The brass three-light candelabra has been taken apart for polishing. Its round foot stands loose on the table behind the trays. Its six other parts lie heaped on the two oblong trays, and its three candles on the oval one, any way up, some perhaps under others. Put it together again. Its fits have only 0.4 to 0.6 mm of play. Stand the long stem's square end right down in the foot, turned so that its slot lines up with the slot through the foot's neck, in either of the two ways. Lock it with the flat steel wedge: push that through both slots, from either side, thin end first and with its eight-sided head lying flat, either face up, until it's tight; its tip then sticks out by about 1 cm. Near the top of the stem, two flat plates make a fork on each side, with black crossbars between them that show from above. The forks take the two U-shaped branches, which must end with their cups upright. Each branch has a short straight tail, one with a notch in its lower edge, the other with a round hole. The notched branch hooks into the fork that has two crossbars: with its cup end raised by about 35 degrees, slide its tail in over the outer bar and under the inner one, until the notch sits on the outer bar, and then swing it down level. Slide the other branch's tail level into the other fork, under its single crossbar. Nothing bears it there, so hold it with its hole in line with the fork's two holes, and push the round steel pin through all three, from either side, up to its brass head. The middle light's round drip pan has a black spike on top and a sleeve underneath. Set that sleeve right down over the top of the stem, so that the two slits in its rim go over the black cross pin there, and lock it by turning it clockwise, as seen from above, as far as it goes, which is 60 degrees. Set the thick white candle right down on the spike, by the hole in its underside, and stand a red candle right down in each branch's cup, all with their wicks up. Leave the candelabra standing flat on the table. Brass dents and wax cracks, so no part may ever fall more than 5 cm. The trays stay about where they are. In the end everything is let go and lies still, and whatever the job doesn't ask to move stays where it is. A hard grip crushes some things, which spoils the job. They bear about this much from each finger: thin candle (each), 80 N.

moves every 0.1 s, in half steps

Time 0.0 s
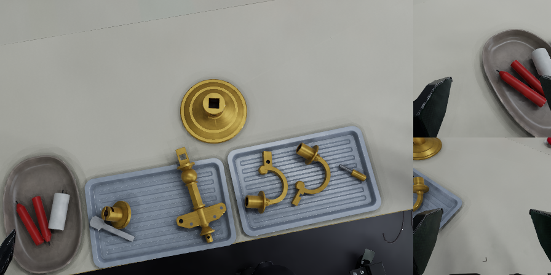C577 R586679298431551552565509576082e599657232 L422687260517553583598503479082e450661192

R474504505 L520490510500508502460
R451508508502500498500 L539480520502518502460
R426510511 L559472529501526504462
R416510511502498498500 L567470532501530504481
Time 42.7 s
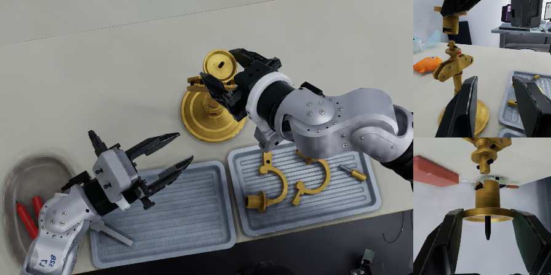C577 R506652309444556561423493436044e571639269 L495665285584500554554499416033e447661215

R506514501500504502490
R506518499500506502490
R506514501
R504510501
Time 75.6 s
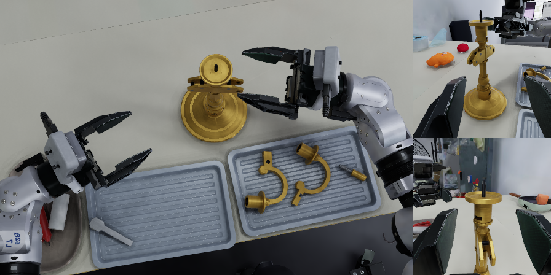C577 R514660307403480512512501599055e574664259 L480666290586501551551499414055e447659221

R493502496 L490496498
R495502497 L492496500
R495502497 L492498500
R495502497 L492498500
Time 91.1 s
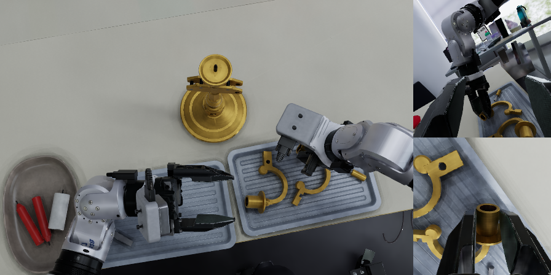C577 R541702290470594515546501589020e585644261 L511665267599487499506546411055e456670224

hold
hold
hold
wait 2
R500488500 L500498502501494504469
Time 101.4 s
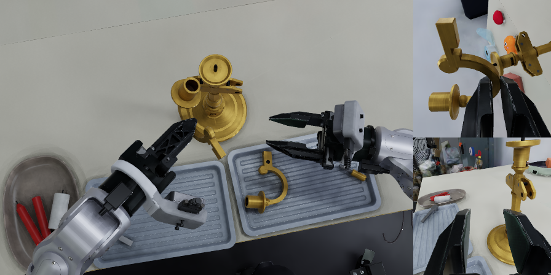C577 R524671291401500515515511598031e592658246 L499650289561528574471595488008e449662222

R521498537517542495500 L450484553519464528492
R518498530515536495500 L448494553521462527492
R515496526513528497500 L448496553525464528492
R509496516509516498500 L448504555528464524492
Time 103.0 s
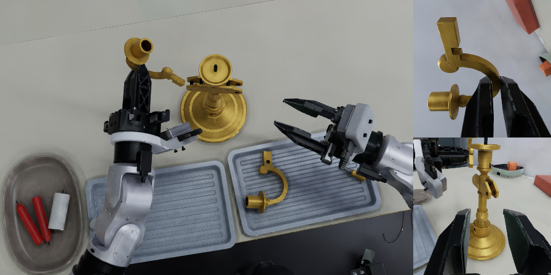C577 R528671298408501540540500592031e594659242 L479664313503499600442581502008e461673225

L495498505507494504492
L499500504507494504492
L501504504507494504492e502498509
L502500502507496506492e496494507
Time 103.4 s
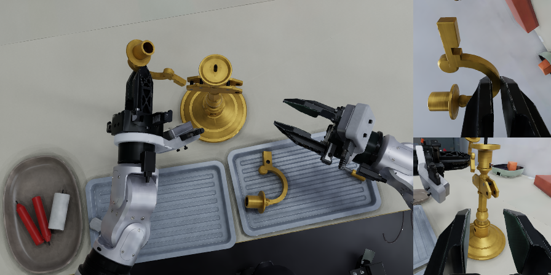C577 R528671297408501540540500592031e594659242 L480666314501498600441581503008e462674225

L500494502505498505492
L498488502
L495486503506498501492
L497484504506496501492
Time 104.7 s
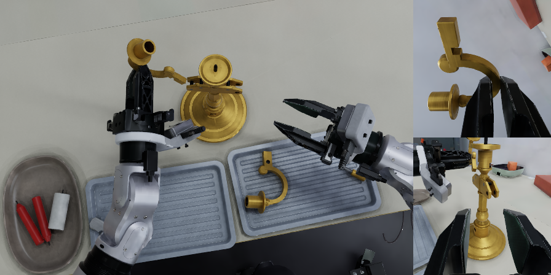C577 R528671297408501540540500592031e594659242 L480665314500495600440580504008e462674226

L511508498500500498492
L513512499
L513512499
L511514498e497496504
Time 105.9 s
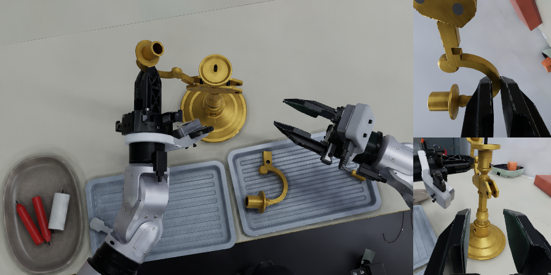C577 R528671297408501540540500592031e594659242 L482667314499494600440580504008e462673228

L505506505e492490509
L503508505
L502508502499500496492
L502508500500498498492
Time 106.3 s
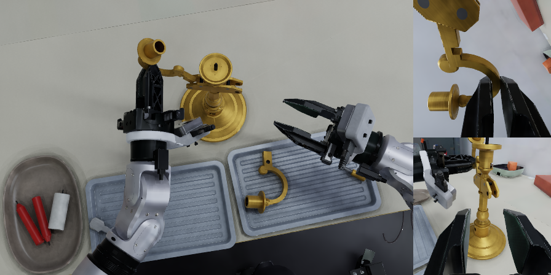C577 R528671297408501540540500592031e594659242 L483667315499493600440580505008e462672229

L501506496505492497492
L500506492509486498492
L499504485512482500492
L497504483514480501492e517508506
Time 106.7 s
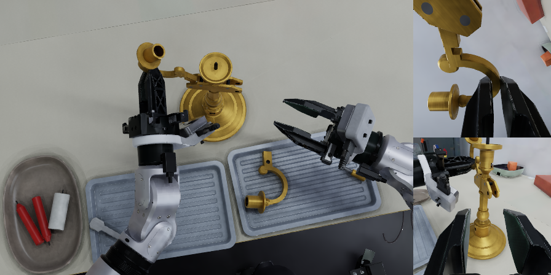C577 R528671297408501540540500592031e594659242 L483667314491488599442581505008e465675229

L497504485510486502492e507500507
L498504491506492501492
L501504496
hold
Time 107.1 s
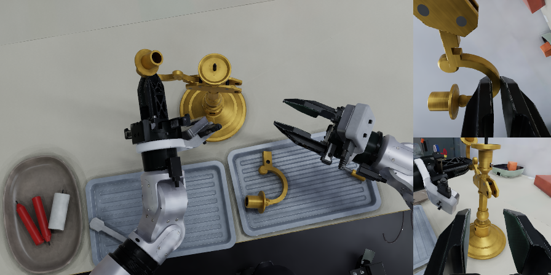C577 R528671297408501540540500592031e594659242 L482667312486484598441581504008e466675230

L504502499
hold
hold
hold
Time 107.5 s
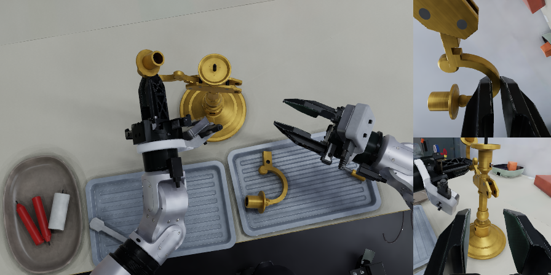C577 R528671297408501540540500592031e594659242 L482667312486484598441580505008e467675230

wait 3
L504504501
L506506501
L510510502500502500492
L510512500
L508510500e496492511
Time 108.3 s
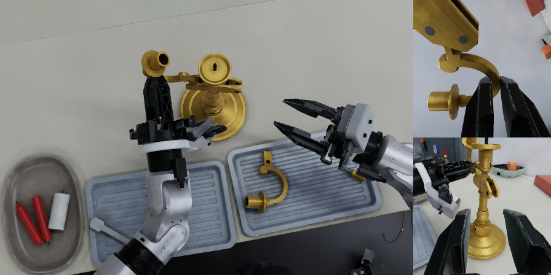C577 R528671297408501540540500592031e594659242 L484669312487484598441580505008e468675231

L506510499e493490513
L506512501
L502514500498502498492
L500510502
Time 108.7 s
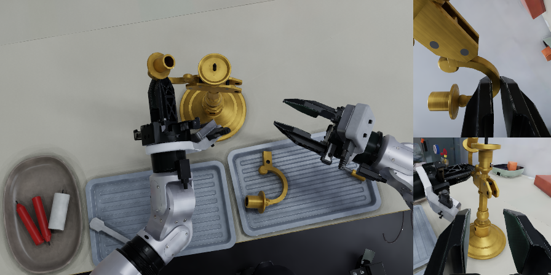C577 R528671297408501540540500592031e594659242 L485670312488483598440580506008e467674232

L498508502
L498510502
L498510500e498494508
L498510500e496492509
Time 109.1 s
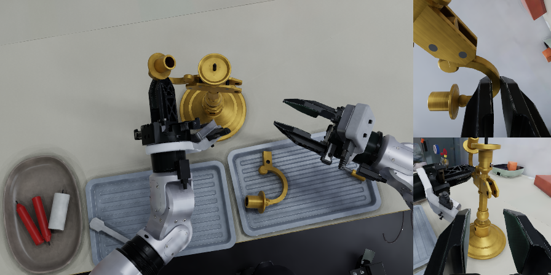C577 R528671297408501540540500592031e594659242 L486670313489483598440580507008e467674232

L498508500
L496510499
L494508501
L491508502
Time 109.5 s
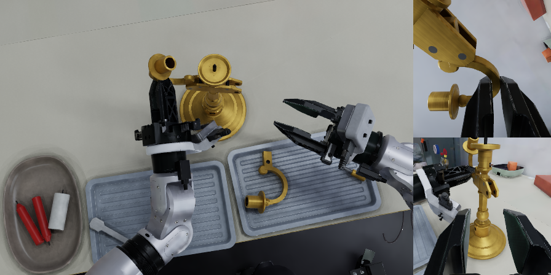C577 R528671297408501540540500592031e594659242 L486671312489483598441580507008e467673233

L491508502
L492506500
L492506500
L492506500
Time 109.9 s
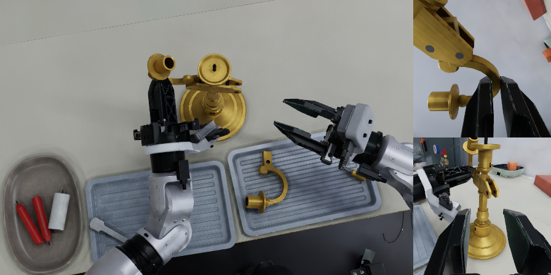C577 R528671297408501540540500592031e594659242 L485671313489483598440580507008e467673233

L494506501
L496504499
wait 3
L500502500499498494492
L500506500499500487492
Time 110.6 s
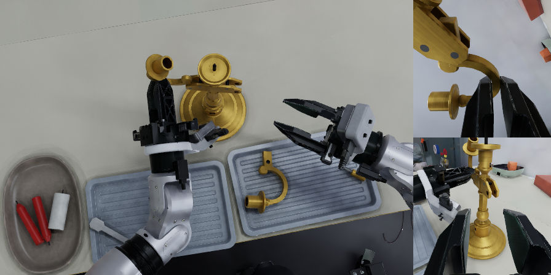C577 R528671297408501540540500592031e594659242 L485672313488484598442581506008e467673233

L500510500498500479492
L500512500497500473492
L502514500496500469492
L502514500497500467492
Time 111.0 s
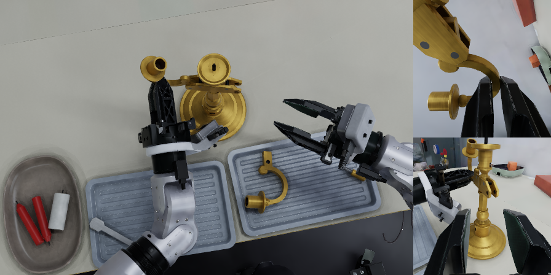C577 R528671297408501540540500592031e594659242 L485673313486487598452588505008e469675232

L504514501497502467492
L506514501497502467492
L506514501497502467492
L506514499497502467492
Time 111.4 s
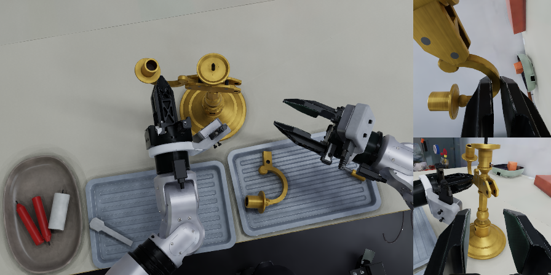C577 R528671297408501540540500592031e594659242 L485676313483492598472596503008e471677231

L508514500497502467492
L510512500497502467492
L510512500497502467492
L510512500498502469492
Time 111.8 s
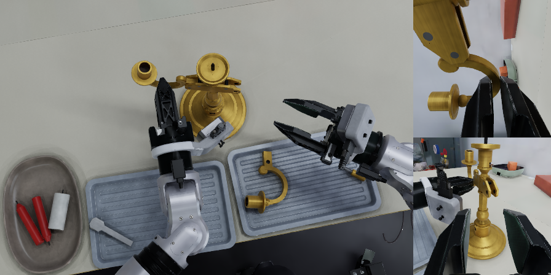C577 R528671297408501540540500592031e594659242 L486678313482497598491600502008e473678230

L510510500497502473492
L510508500499502477492
L508506500499502485492
L506502499500502492492
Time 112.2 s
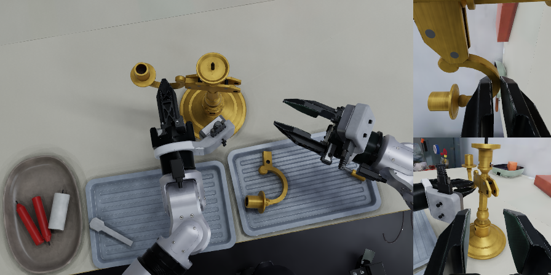C577 R528671297408501540540500592031e594659242 L486679313482499598502600501008e475679229

L506500499
L506500499
L506500499
L506500499
L506500499
L504500499
L504500499
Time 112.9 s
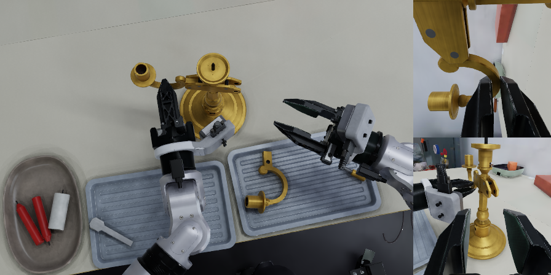C577 R528671297408501540540500592031e594659242 L486679313482500598504600501008e475679229

L504500499
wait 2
L502500500500500500514
L502500500500500500511
L500500500500500502508
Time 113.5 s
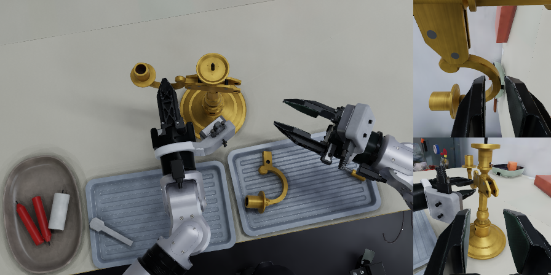C577 R528671297408501540540500592031e594659242 L487679312482500598504600501018e475679229

hold
hold
hold
hold
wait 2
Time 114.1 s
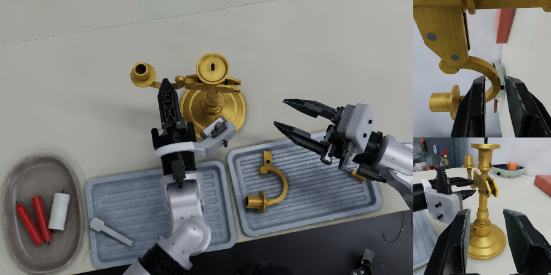C577 R528671297408501540540500592031e594658242 L487679312483500599503600501018e475679229

hold
R499504496501496494491 L502500488
R500508492503490486491 L505500476
R501516484505482475494 L508498459500502500500
R502522478509478467500 L511498449500504500500
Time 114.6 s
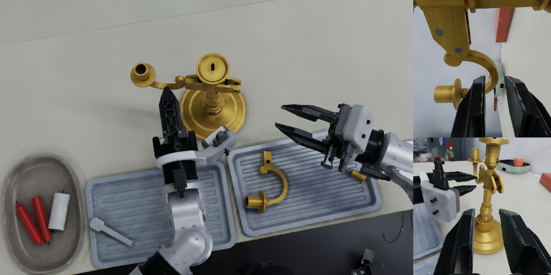C577 R528672296406508534533495594022e595656243 L487679308483500599503600500018e474680226

R505526476510476463500 L514494454498514500500
R505526475508474463500 L518488463496522499500
R505526475508474461500 L519484479492534498500
R506528473508474461500 L522484490489540496500
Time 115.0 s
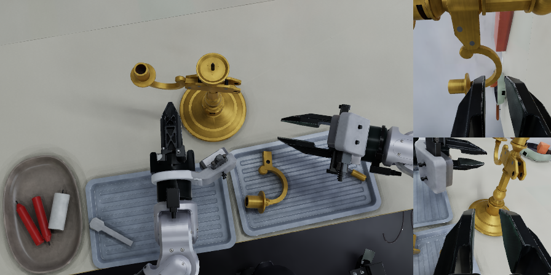C577 R529676292406527520516483597022e596651245 L489677303497502600501600498018e466678221

R506528473508474461500 L520486494485544495500
R507528475508474461500 L520484494485544495500
R507528475508474461500 L518482490487544495500
R509528475508474461500 L521480486487544493500
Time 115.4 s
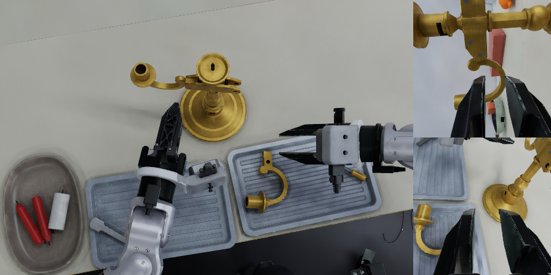C577 R529680287412547507495476597022e595648247 L492675301522511597499599489018e456671220

R511530476506476460500 L520480482487544493500
R511530476506476460500 L521476478487544493500
R511530476508476459500 L520476473487544493500
R511528476508476459500 L521474470489544494500
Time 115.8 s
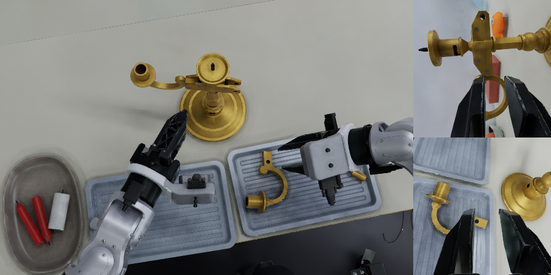C577 R530683283424565497474475593022e594645249 L496672297547518587496598482018e449663219

R513528478508476459500 L517476467487544493500
R515528479508476459500 L516476464487542493500
R513528478508476461500 L516474460487542493500
R513528476508476461500 L515476456487540493500
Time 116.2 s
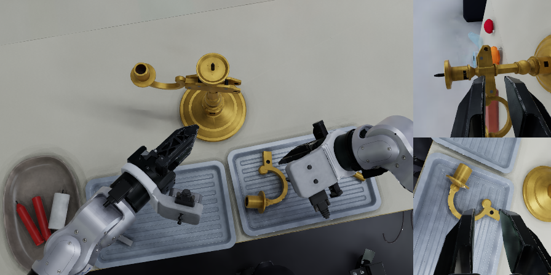C577 R532687279442581490455478586022e592644253 L500669290568523570491597477018e445656219

R513528476508476461500 L514474452487540495500
R513528478508476459500 L514474450487540495500
R513528478508476459500 L515470446487540495500
R512526480508478463500 L516474444485538493500
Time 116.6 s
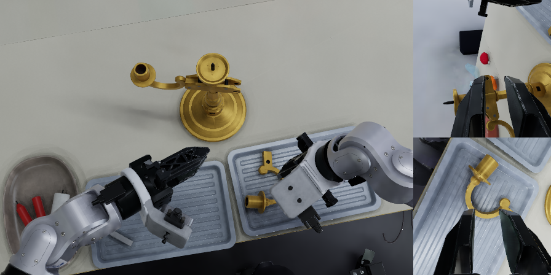C577 R533691275463592488437485577022e589644257 L503665281583528548484595474018e444651220

R513518488505486475500 L508480461489526494500
R509514494504490480500 L507482467491520494500
R507510495503494486500 L504482470493516494500
R505508497505494487500 L504480470493516494500
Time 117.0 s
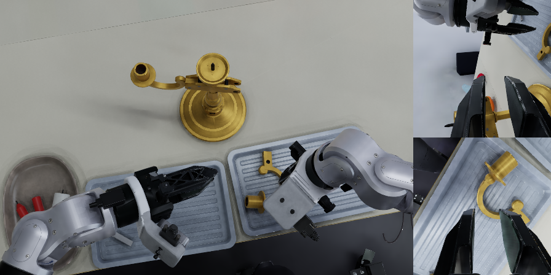C577 R534693273474596487431491572022e587644259 L506664274589529534480594472018e443649221

R507506497504496489500 L505480476493514494500
R502504500504496493500 L500484488495508495500
L498486491495504495500
L498486491495504495500
